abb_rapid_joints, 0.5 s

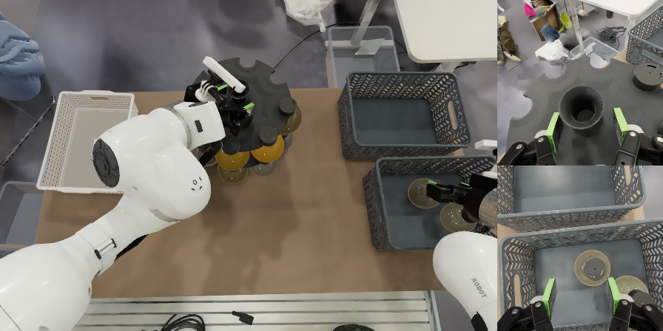R joints -20 -32 16 -158 21 155 -14, 467 -453 173, 47 -3 -88, -8 -100 -1, 64. L joints -27 12 -9 -111 -59 179 66, 657 17 247, 64 -53 -56, -65 -76 -2, 64. Camera 292 -5 862, 32 0 -95, -1 -100 0
T_ROB_R: MoveAbsJ [-20.0,-32.0,16.5,-157.6,21.2,154.9,-14.0], vmax, fine, tool0;
T_ROB_R: g_MoveTo 64.4;
T_ROB_L: MoveAbsJ [-26.6,12.1,-9.4,-111.2,-59.2,178.8,65.7], vmax, fine, tool0;
T_ROB_L: g_MoveTo 63.7;

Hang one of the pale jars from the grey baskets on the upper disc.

T_ROB_R: MoveAbsJ [-21.4,-32.4,16.8,-159.1,20.9,156.0,-12.7], vmax, fine, tool0;
T_ROB_R: g_MoveTo 64.2;
T_ROB_L: g_MoveTo 64.2;
